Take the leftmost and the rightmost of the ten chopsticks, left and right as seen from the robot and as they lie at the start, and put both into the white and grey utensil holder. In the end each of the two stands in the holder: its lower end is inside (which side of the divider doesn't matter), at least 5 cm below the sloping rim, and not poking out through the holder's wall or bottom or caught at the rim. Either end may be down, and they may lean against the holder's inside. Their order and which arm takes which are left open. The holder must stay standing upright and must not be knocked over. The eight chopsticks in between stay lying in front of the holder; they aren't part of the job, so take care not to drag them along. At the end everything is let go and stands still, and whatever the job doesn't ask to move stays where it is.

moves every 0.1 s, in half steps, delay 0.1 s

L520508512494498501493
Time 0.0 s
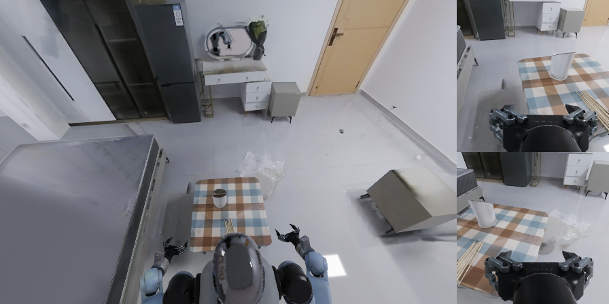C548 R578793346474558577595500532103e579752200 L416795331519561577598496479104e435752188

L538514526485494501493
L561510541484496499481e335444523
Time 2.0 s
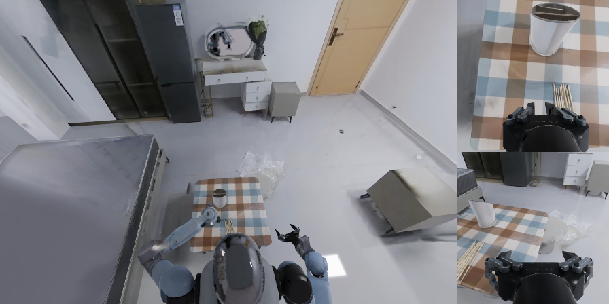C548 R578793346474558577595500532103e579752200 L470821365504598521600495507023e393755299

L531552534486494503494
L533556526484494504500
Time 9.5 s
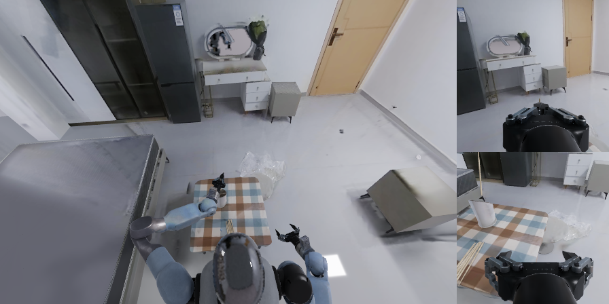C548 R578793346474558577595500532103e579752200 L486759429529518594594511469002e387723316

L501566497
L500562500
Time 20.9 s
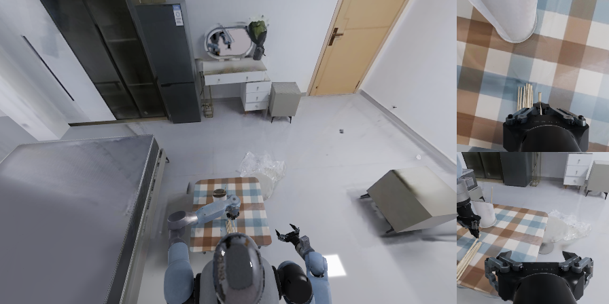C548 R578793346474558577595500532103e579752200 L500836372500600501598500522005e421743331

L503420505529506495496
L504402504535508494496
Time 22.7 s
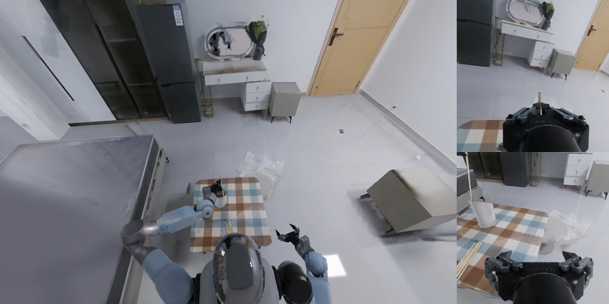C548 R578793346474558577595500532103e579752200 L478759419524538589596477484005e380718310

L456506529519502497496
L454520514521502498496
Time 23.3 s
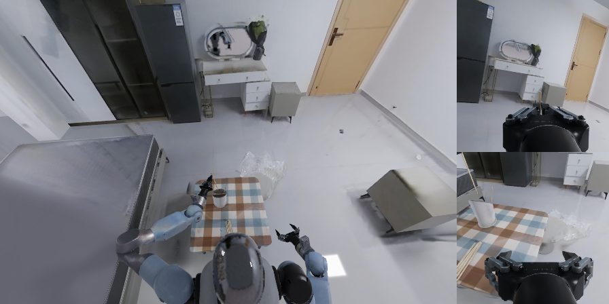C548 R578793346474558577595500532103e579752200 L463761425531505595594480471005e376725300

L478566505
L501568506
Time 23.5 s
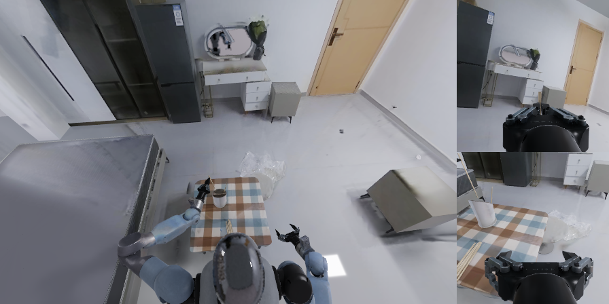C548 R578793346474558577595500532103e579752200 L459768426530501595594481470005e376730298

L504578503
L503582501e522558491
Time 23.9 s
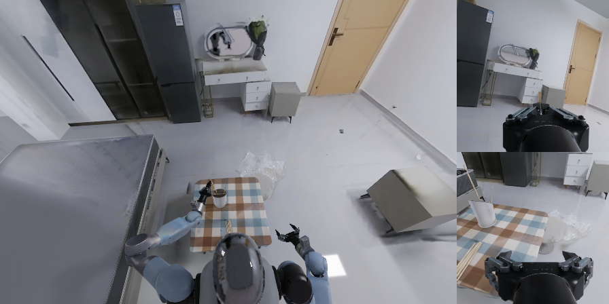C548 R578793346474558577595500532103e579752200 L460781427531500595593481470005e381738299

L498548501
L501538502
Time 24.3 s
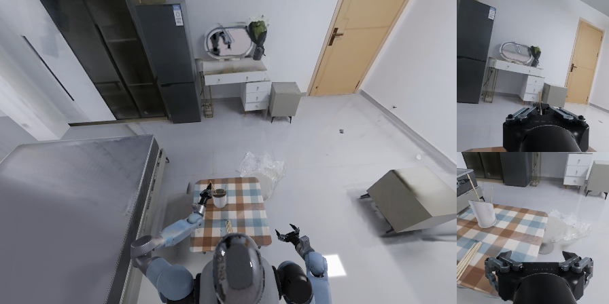C548 R578793346474558577595500532103e579752200 L460790427530500595594481470005e384745298

L497538499
L501524502
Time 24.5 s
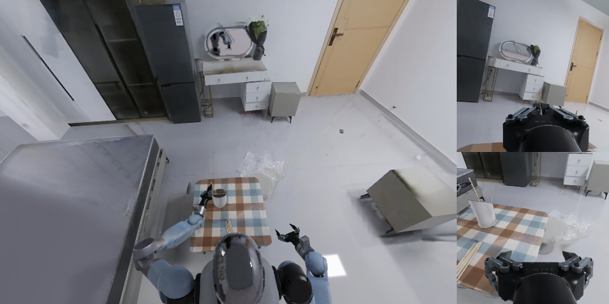C548 R578793346474558577595500532103e579752200 L460794427530500595594481470005e386749296

L503518501
L504516500e511524486
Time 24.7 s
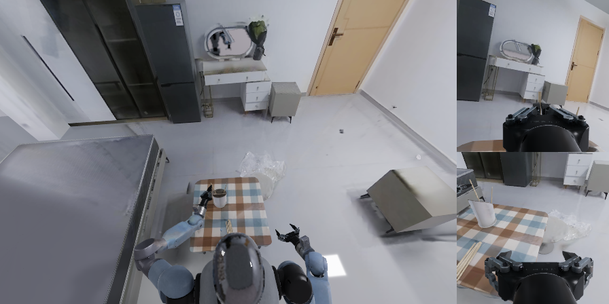C548 R578793346474558577595500532103e579752200 L460796427530501595594481471005e387750296

L504518498e511528481
L500520500
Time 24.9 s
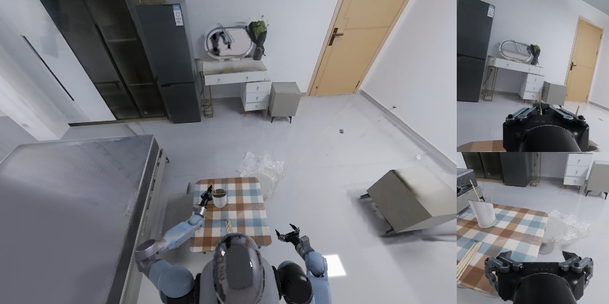C548 R578793346474558577595500532103e579752200 L460797427530500595594481470005e388752295

L500518500
L504516500
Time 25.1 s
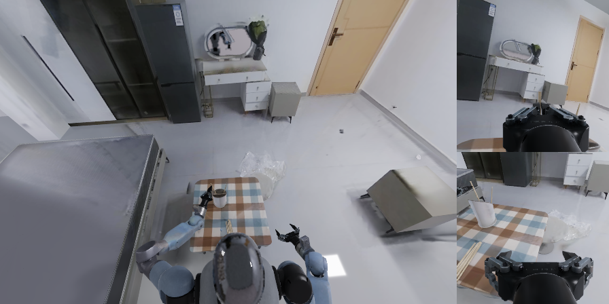C548 R578793346474558577595500532103e579752200 L460799427530500595594481471005e389754294

L504514498e511522486
L505508497e508518485
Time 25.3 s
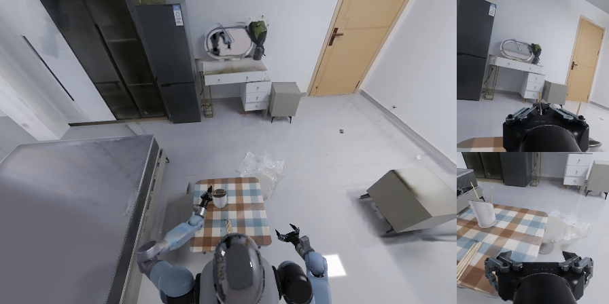C548 R578793346474558577595500532103e579752200 L460800428530500595594481470005e389755294

L499508498
L502504499
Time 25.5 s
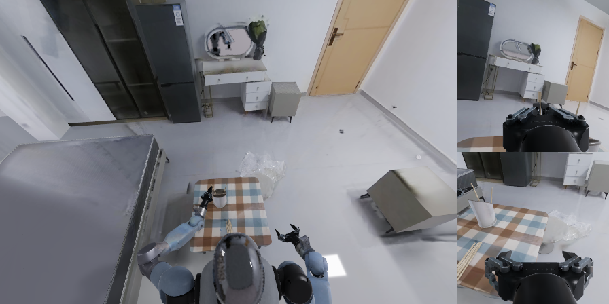C548 R578793346474558577595500532103e579752200 L460800427530500595594481470005e390756292

L504504500
L504504500
L504504498
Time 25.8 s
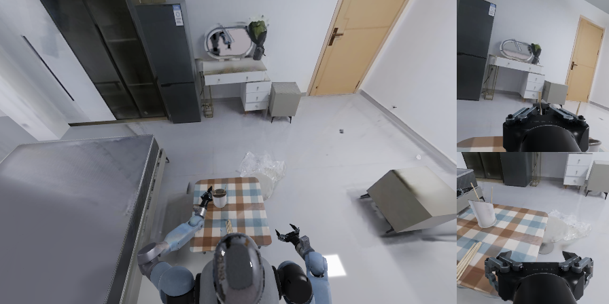C548 R578793346474558577595500532103e579752200 L460800428530500595594481470005e390757292

hold
hold
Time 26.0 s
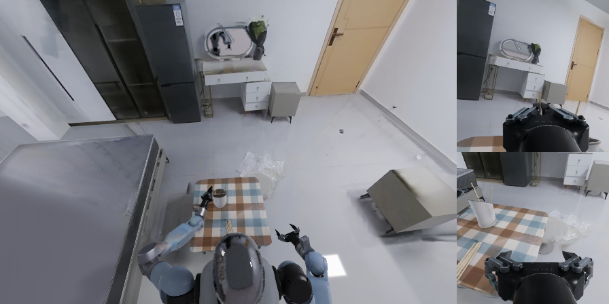C548 R578793346474558577595500532103e579752200 L460801427530501595594481470005e390757292

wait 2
L500500500500500500518
L500500500500500500518
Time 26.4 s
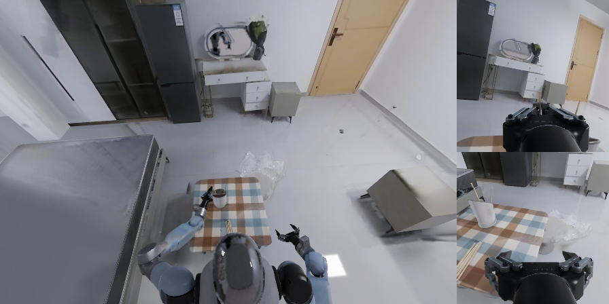C548 R578793346474558577595500532103e579752200 L460801427530501595594481470006e390757292

L499500498500500500514
L499500498500500500505
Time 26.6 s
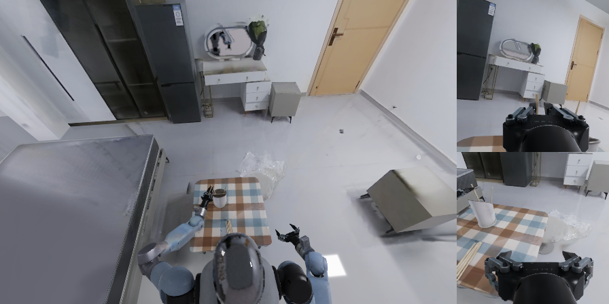C548 R578793346474558577595500532103e579752200 L460801427530501595594481470020e390757292

L494488483e490504471
L490474467e478500457
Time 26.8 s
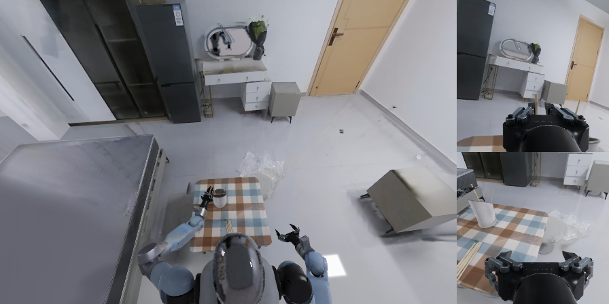C548 R578793346474558577595500532103e579752200 L460800427531501595594481470022e390757291

L480456447
L479444437
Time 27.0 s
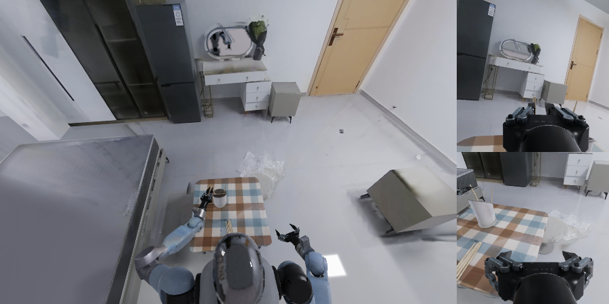C548 R578793346474558577595500532103e579752200 L459798423530501595594481470022e387756287

L482438433500502500507
L485438429500502500507e457464437
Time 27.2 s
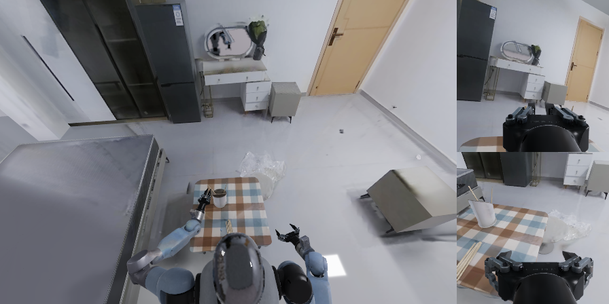C548 R578793346474558577595500532103e579752200 L456792416530501595594481471023e382752282

L487446439500502500506e468472440
L490458449
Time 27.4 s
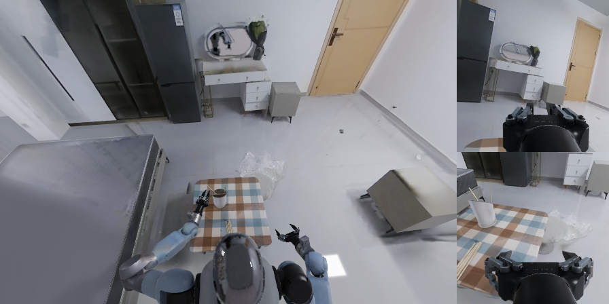C548 R578793346474558577595500532103e579752200 L454786410531501595594482470028e377748276

L494476474
L500490491
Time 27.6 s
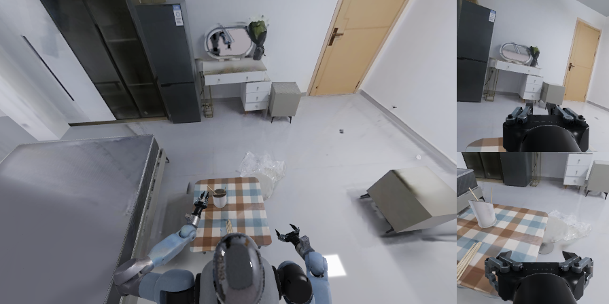C548 R578793346474558577595500532103e579752200 L453783405531501595594482470030e375746272

hold
hold
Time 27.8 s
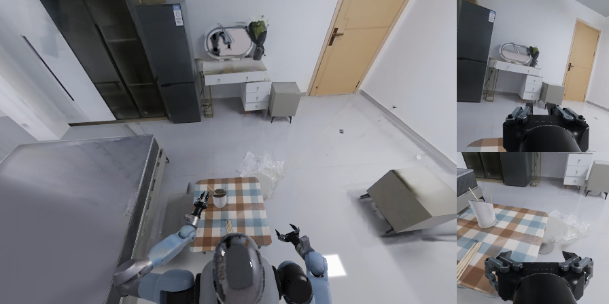C548 R578793346474558577595500532103e579752200 L453782405531501595593481470030e375745272

hold
hold
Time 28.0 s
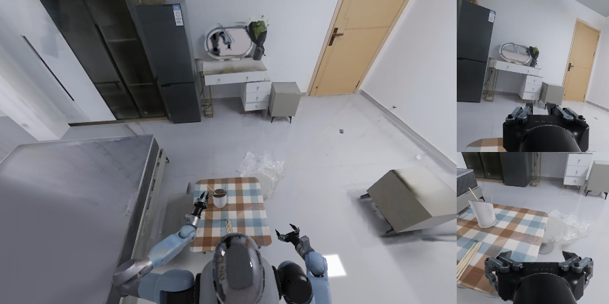C548 R578793346474558577595500532103e579752200 L453782405531501595593481470030e375745272

hold
hold
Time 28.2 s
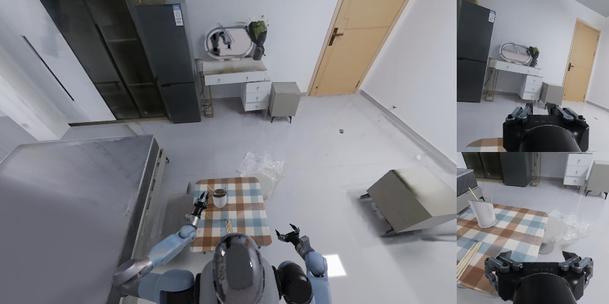C548 R578793346474558577595500532103e579752200 L453782405531501595593481470030e375745272

hold
hold
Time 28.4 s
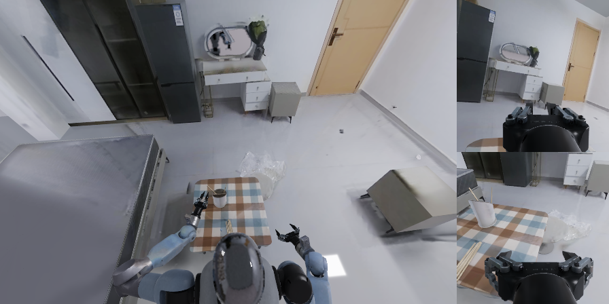C548 R578793346474558577595500532103e579752200 L453782405531501595593481470030e375745272

hold
hold
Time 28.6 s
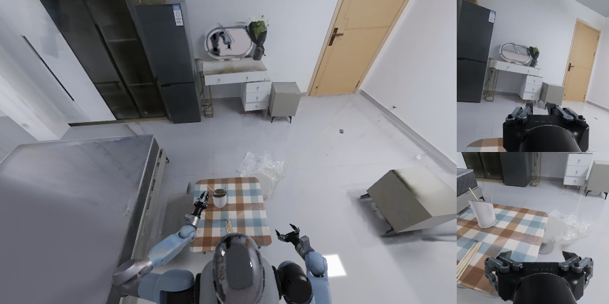C548 R578793346474558577595500532103e579752200 L453782405531501595593481470030e375745272

hold
hold
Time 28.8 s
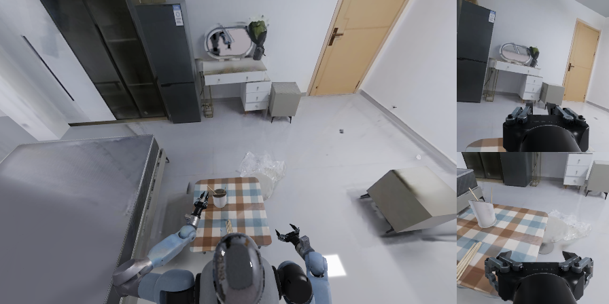C548 R578793346474558577595500532103e579752200 L453782405531501595593481470030e375745272

hold
hold
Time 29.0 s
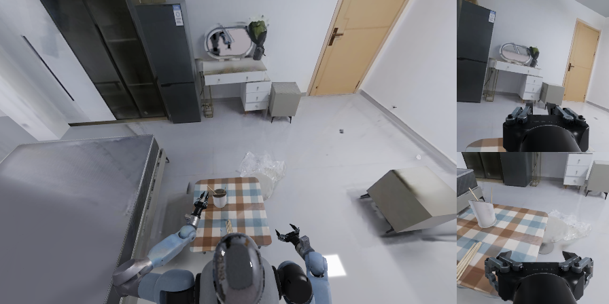C548 R578793346474558577595500532103e579752200 L453782405531501595593481470030e375745272

done
